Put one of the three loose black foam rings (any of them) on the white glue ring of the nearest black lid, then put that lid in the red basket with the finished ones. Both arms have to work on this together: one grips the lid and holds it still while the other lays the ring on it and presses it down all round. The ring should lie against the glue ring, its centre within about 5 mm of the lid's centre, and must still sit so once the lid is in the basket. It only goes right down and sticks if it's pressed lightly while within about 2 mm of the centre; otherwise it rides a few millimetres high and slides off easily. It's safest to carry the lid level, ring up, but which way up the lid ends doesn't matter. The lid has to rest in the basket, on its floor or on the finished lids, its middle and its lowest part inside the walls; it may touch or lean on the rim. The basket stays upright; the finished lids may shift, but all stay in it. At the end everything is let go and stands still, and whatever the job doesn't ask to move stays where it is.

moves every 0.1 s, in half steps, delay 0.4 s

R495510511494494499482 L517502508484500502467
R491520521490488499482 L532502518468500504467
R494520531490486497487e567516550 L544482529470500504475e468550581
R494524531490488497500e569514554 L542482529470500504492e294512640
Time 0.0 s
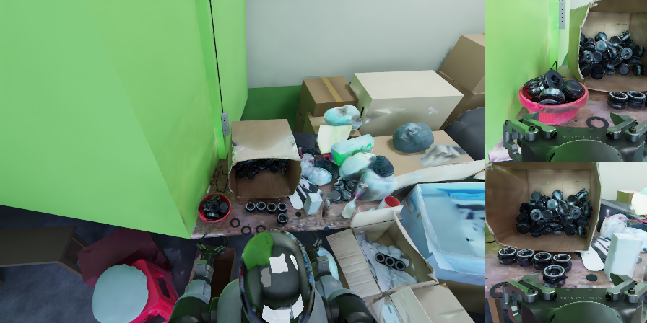C546 R562774380484528594599503516103e582746223 L460777382509530595600499490104e445748222

R490526531489486495500 L545492525468502506500
R488528530487486496500 L543508519459502511500e240442760
R490526533487486496500 L544520515451502514500e312436785
R488526534490486497500 L534526516446500519500e383438780
R488528534489486495500 L527528519446496519500e451452758
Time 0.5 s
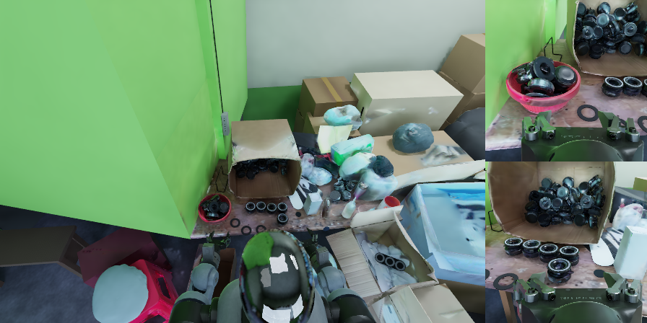C546 R560779385475537589597503526086e592750232 L468778386508552585600496493071e431754240

R488532534487486496500e547504569 L525524523448494519500e502466727
R487530538489486495500e547502573 L528518529454492516500e501426722
R489534540489486493500 L535512536461490509500e486370715
R483536538489488495500 L519512540467488508500
R485536540492490497500 L515516538469486508500
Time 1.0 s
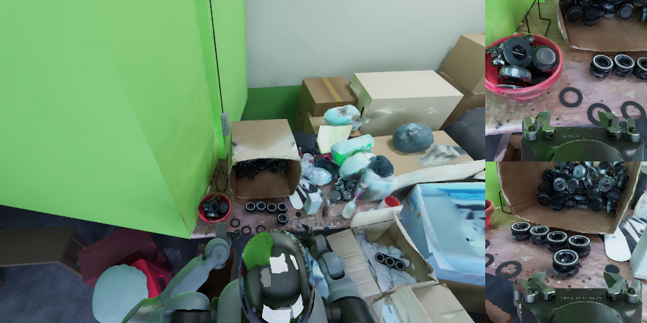C546 R557786393465547581593503538086e601754247 L479781388506578563600497494071e402745288

R491524523494494499500e522496544 L526522533470484504500e541416604
R501510510e525488521 L524524533470482502500
L522526528472482499500
L515522526478484499500e542468547
L512520519482486500500e533468538
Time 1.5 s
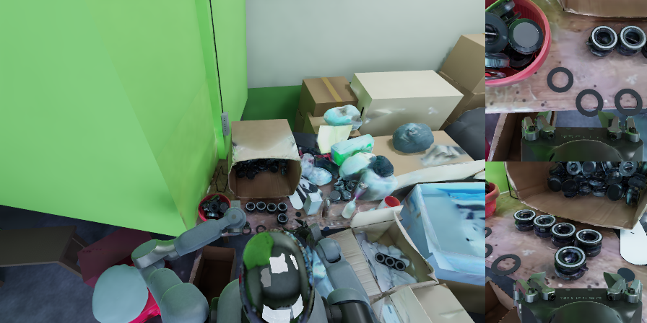C546 R554793402459555573588504547086e608755264 L490786392498595530600501503071e405722332

Re519488506 L504510516492490501500
Re525484507 L505508511494492501500
L507510507492492499500e515472520
L509510509492492499500e515466522
L502508514492492501500
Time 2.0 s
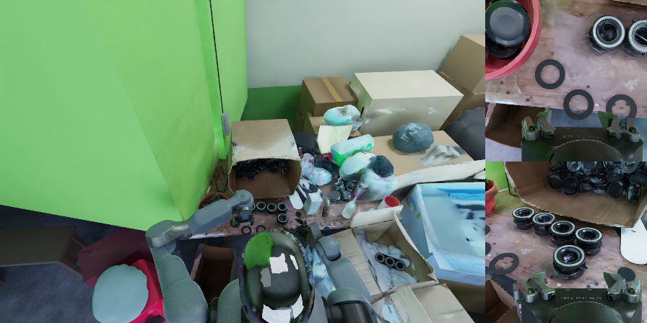C546 R554794403459556572588504547086e611753266 L496790397497600509599502515071e415712346

Re527482509 L507510507492494499500
Re531478510 L507510507492494499500
L505508505494494499500e511488511
L502504504e505486507
L497500504
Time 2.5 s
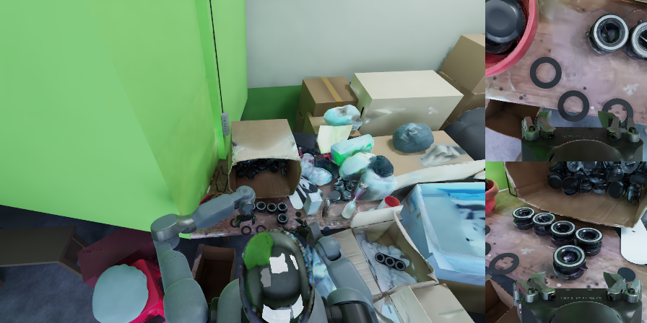C546 R554794403459556572588504547086e613752267 L498793398497600502598502522071e419709350

hold
hold
hold
hold
hold
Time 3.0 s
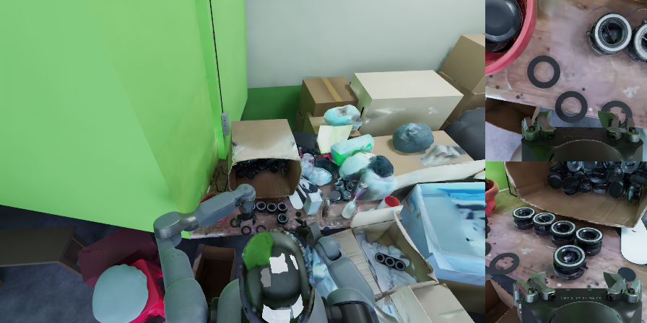C546 R554794403459556572588504547086e616750268 L499794399498600498597502524071e421707351

hold
R488510514 L498524498
R477518525 L496544497
R473520526 L493552491
R484514516e503500524 L495536493
R488514516e509494525 L498520496
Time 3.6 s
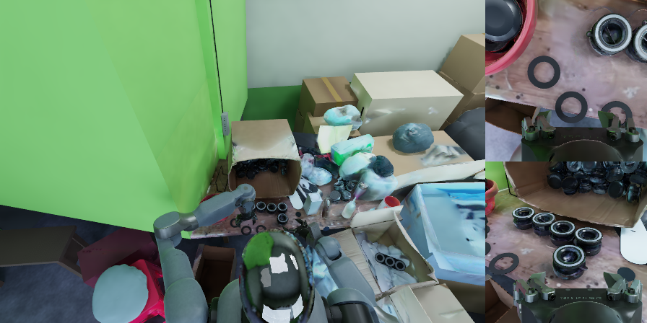C546 R554794403459556572588504547086e617749269 L499794400498600498597502524071e421708351

R492514517 L500512498
R490514515 L500510498
R492512513 L500510498
R491510511e508494517 L500508498
R493508511e512492519 L500508498
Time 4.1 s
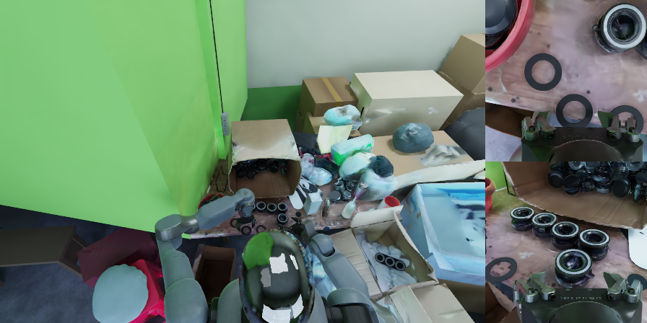C546 R549798409459556572588504547086e615751275 L498802399498600498597502525071e421711350

R495508511 L500508498
R495510509 L500508496
R495506505 L500506496
R496504500e505496505 L500504498
R498500500e506494503 L502504498
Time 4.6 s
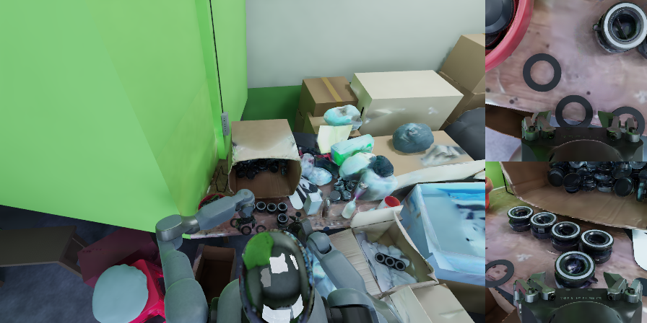C546 R547800412459556572588504547086e615751279 L498804399498600498597502525071e422711350

L502504498
hold
hold
hold
R500504500 L500504498
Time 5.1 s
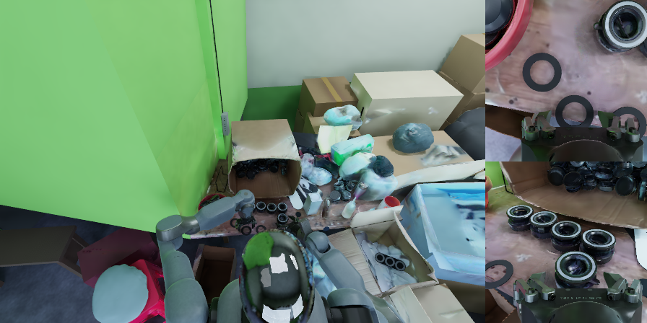C546 R546801413459556572588504547086e616751281 L498804399498600498597502525071e422711350

R502508500 L500508498
R500506500 L500508498
L498506498
L498506498
L498506498
L498506498
L498506498
L498506498
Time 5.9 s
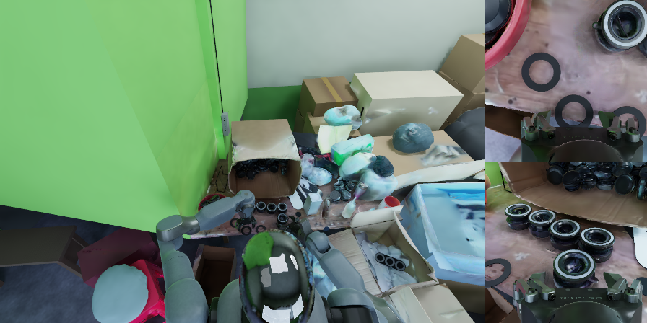C546 R546802413459556572588504547086e616751281 L498805399498600498597502524072e422712350

L498506498
L498506498
L498506498
L498506498
L498506498
L498506498
R500500500502500500484 L498502498
R500500500500500500484 L498498498
R502502498500500500465 L498500498500500500480
R500500500500500500473 L498500498500500500480
R500500500500500500483 L502500500500500500485
R502502500500500500487 L502498500500500498494
R502500500500500500487 L502498498500500498495
R502500500500500500487 L502498498500500500495
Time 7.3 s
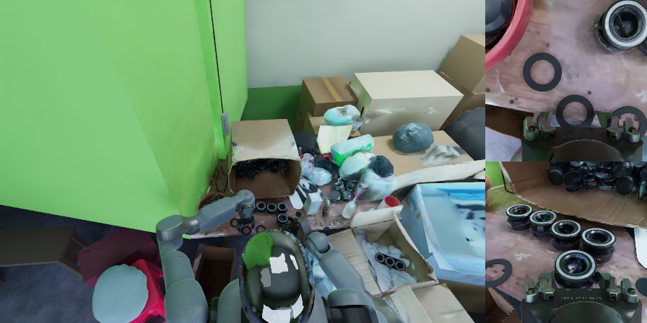C546 R546802413459555572588504547062e615751281 L498804399498600498597503524063e422712350

L500498498498500500505
R500494500 L500482500
R502486500 L498466502
R496486499e518486512 L501442506502484500500
R490490499e518484514 L499426506502468500500
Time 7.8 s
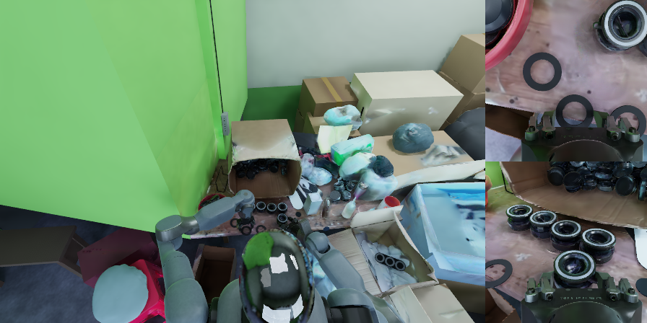C546 R546802413459555572588504547060e616750281 L498804399498600498597502524058e421711350

R478492499 L501434506502466500500
R467492496 L503448506502466500500
R455492493500496500490 L502464502502464500500
R446494490e494502517 L502470504502464500500
R436492490502496500490e490506519 L502478504500466500500
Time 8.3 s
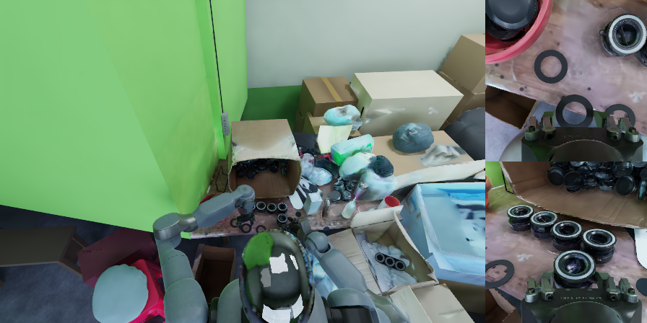C546 R545801412459556572588504547060e618749283 L499794399498600497593503538058e420708351

R426492485502494502490 L504482503500468498500
R448492490 L504488503500480500500
R451494492 L504492503500482500500
R440496491502498500490e485508524 L504494503502476500500
R428494485500494502490e487504528 L504494503500478500500
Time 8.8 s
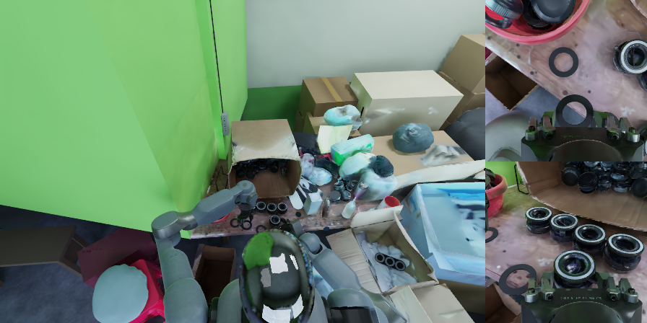C546 R534801410457556571587504549060e615750285 L500787401499600497576503565058e420706351

R434492490502494500490 L506494501500480500500
R428492489 L506496503500476500500
R426496485500496502490 L504496503500478500500
R455496491e493500525 L504496501500488500500
R467496496502498500490e501494528 L504496501500488500500
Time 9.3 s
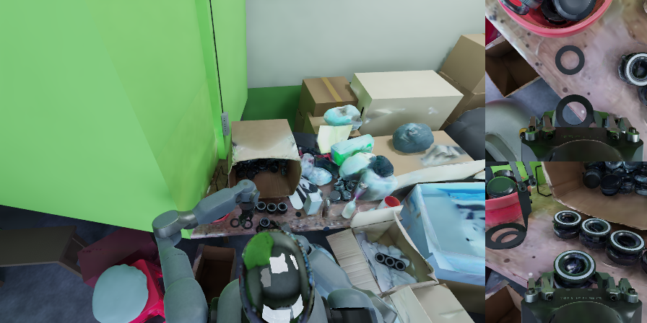C546 R520801406455556570585504552060e611753289 L501786402500600497562503579058e421706352

R468496498 L506496501500486500500
R459496493500496500490 L504496501500488500500
R467496496 L504498501500490500500
R478496499e501494524 L502498502500492500500
R479498496e507490525 L502496502500494498500
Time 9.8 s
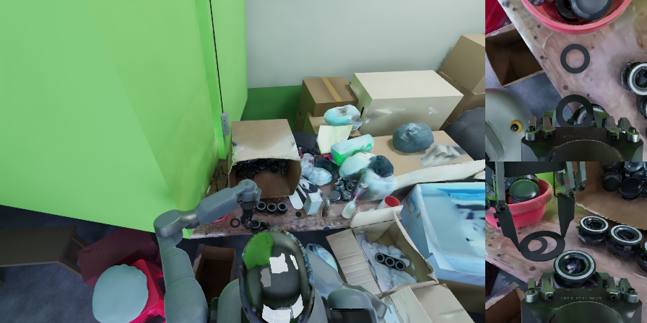C546 R507801404454556569584504554060e606755294 L502786403500600497549503587058e422706352

R484496500 L502496500500494498500
R484496500 L502498500500494500500
R488496499502498502490
R494498501e513486521 L506498503500484500500
Re517482526 L510500503500468500500
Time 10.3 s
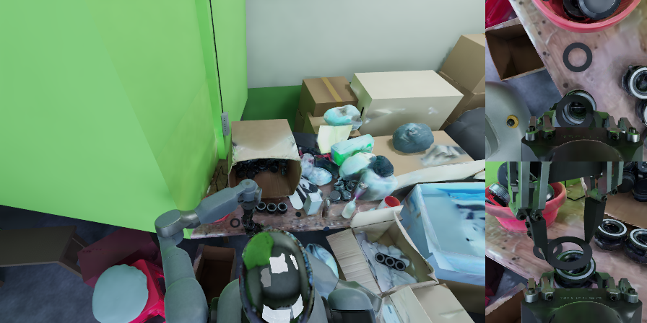C546 R500801402453556568583504555060e604755298 L503786403500600497542502591058e423706353

R500496504 L508500501500480500500
R498496502
R498496502
hold
hold
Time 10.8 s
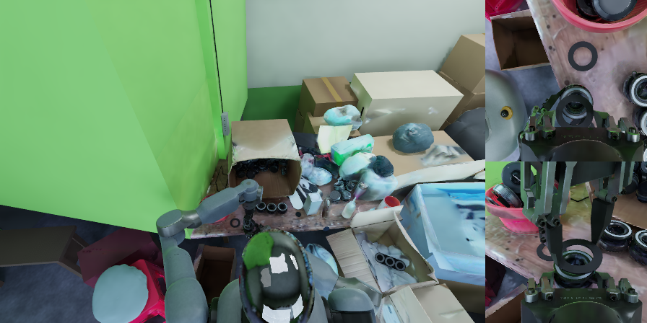C546 R498801402452556568583504556060e606753301 L504786404500600497529502596058e424707353

hold
hold
hold
hold
L493506507
L487512510
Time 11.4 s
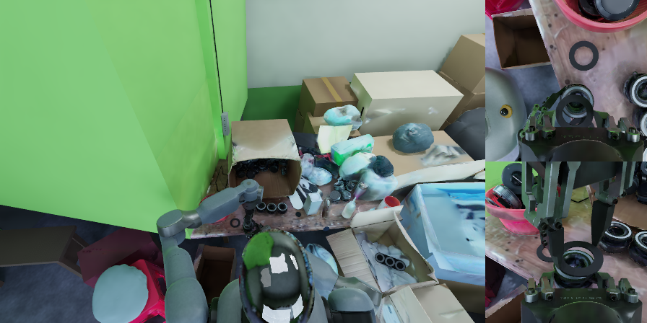C546 R498800402452555568583504556060e606753302 L504786404500600497528503596058e424707353

L483514510
L485512506
L490512503e497520492
L496514500e501524492
L498514496
L500508498
L500506500
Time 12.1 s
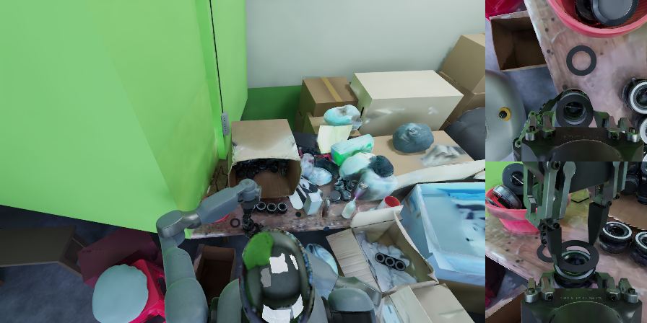C546 R498800402452555568583504556060e606753302 L501788406500600498528502596058e424708353

L500508500
L500510500
L500510500
L500508500
L500504498e501512496
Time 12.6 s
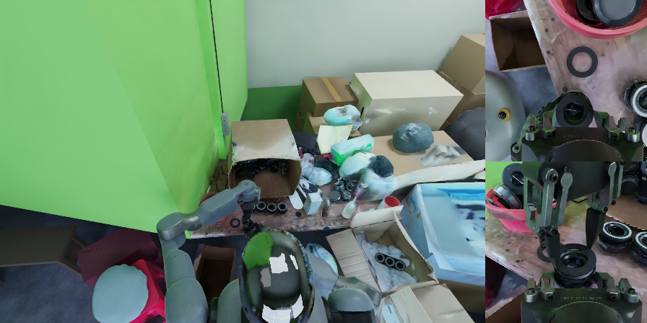C546 R498800402452555568583504556060e606753302 L501790406500600497528503596058e424710352

hold
L502504498
L502504498
hold
hold
